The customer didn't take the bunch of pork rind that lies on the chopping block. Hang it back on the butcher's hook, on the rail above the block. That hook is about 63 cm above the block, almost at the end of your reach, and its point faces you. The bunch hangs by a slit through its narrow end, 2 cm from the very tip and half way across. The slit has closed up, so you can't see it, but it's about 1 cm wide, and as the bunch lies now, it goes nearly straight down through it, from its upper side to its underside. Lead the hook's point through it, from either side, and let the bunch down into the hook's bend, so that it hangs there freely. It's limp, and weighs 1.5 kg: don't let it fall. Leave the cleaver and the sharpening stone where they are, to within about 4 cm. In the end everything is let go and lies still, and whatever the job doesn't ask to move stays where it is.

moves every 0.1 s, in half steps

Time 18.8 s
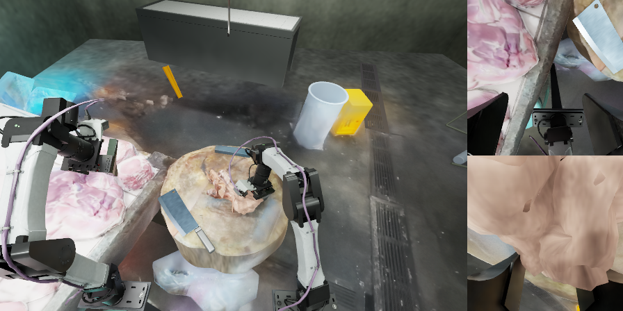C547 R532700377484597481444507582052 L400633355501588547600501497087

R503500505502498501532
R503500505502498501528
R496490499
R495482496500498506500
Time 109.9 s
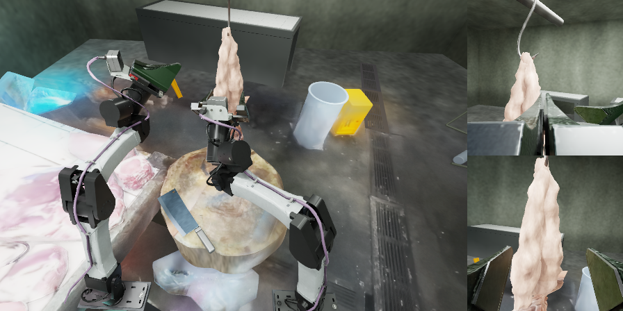C547 R496577385508436576598493483087 L464562394566427516521498402000

R529456450509502505500
R528452456509502505500
R526452460509502505500
R527452464507502504500
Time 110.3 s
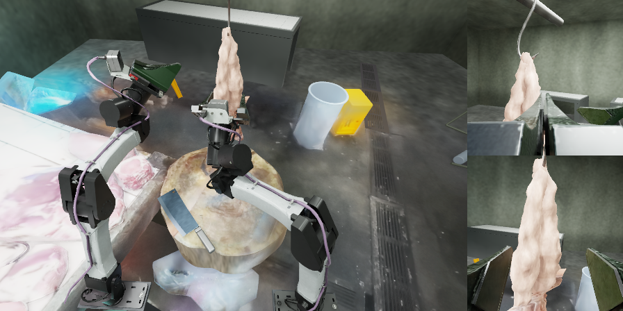C547 R496578383509436576598494483087 L464562394566427516521498402000

R527452466507502504500
R525452466508502502500
R525452466508502502500
R521456471508500502500
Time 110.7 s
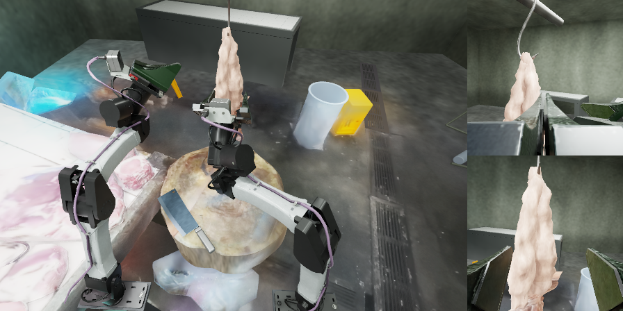C547 R498574380510434575598495482087 L464562394566427516521498402000

R514472481
R501492496
R490506505
R488508507
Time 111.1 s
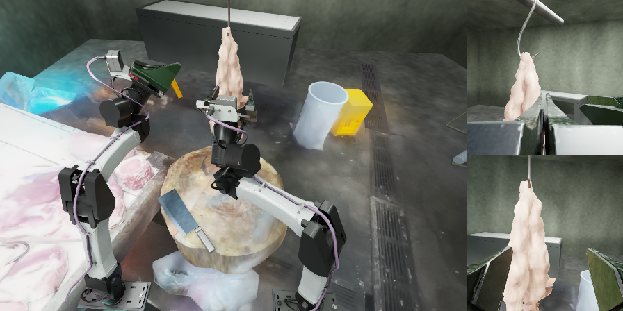C547 R500570378512433573598497482087 L464562394566427516521498402000

R489508507
R489508507
R489508507
R489508507
R489508507
R492508506
R492508506
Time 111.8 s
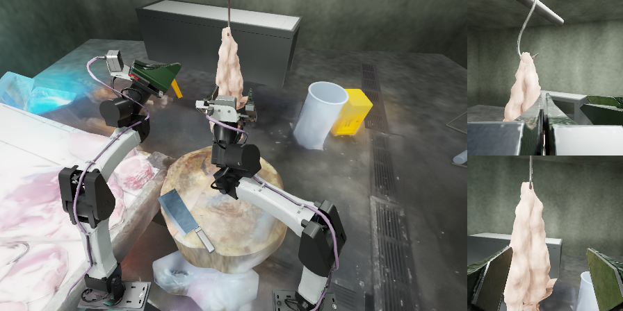C547 R500570378511432573598497482087 L464562394566427516521498402000

R494508507
R494508505
R497504503
hold
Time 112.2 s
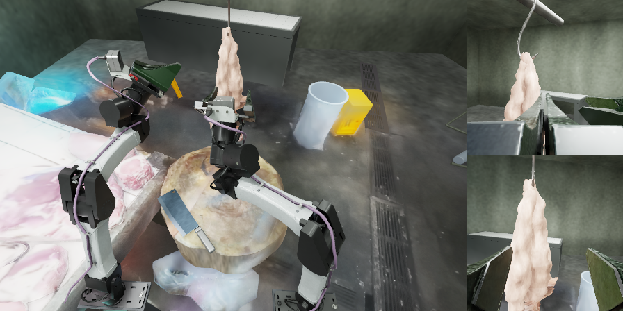C547 R499571378511433573598496482087 L464562394566427516521498402000

hold
hold
hold
hold
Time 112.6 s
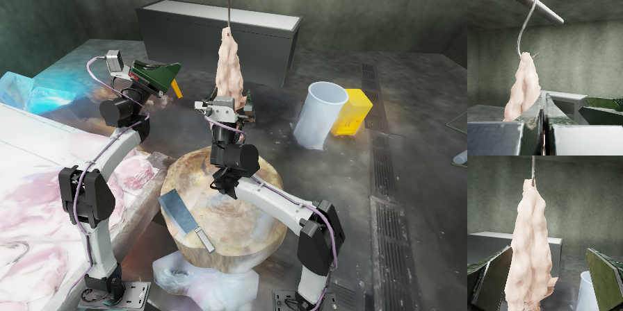C547 R499571378511433573598496482087 L464562394566427516521498402000

hold
hold
hold
hold
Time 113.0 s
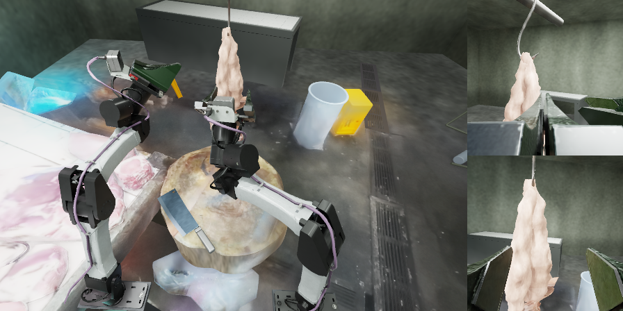C547 R499571378510433573598496482087 L464562394566427516521498402000

hold
hold
hold
hold
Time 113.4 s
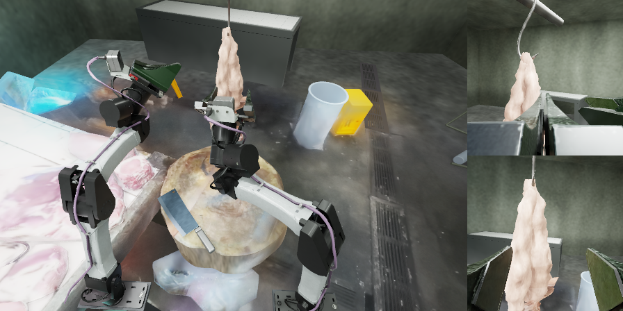C547 R499571378510433573598496482087 L464562394566427516521498402000

done
